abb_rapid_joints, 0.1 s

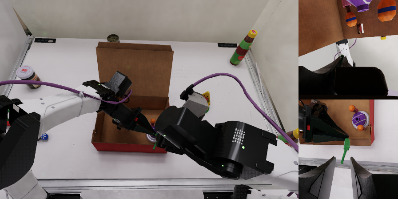R joints 63 69 67 -54 25 70, 173 -58 200, 60 25 -76, -12 -91 -39, 28. L joints -35 107 69 -39 56 -95, 209 -29 127, -36 -75 -55, 84 -52 15, 6. Camera -1 5 702, 51 -4 -86, -2 -100 4
T_ROB_R: MoveAbsJ [62.9,69.4,66.9,-54.2,24.7,69.8], vmax, fine, tool0;
T_ROB_R: g_MoveTo 27.7;
T_ROB_L: MoveAbsJ [-34.5,106.6,68.9,-39.3,55.7,-94.7], vmax, fine, tool0;
T_ROB_L: g_MoveTo 5.7;

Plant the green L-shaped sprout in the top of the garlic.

T_ROB_R: MoveAbsJ [61.3,70.6,63.6,-49.8,24.0,68.3], vmax, fine, tool0;
T_ROB_R: g_MoveTo 27.9;
T_ROB_L: g_MoveTo 0.0;
